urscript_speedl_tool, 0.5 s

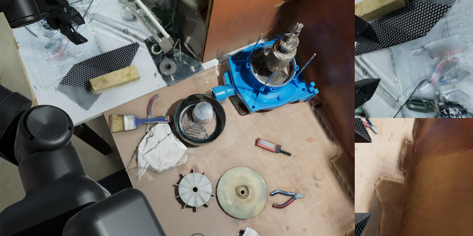R 426 881 -184, 61 58 54, 66 1 -75, 108. L -310 959 544, 25 96 9, -19 -4 98, 61. Camera 1064, 0 97 26, 100 0 0

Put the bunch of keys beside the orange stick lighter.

speedl(in_tool([0.000, 0.000, 0.000, 0.00, 0.00, 0.00]), a=5) # right
rq_move(0) # right
speedl(in_tool([0.092, 0.113, -0.009, -0.02, -0.09, -0.03]), a=5) # left
rq_move(114) # left
